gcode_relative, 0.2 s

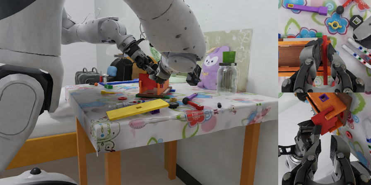R 372 -114 106, 19 91 -38, -44 -27 -86, 18. L 398 -49 104, 52 -49 -70, -68 -73 0, 8. Camera -22 -813 207, 41 89 -20, 91 -42 0

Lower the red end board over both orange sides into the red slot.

T1 G91 G1 X0.0 Y0.0 Z0.0 A0.0 B0.0 C0.0 S18.4
T2 G91 G1 X-1.2 Y0.0 Z-0.6 A0.0 B0.0 C0.0 S0.0
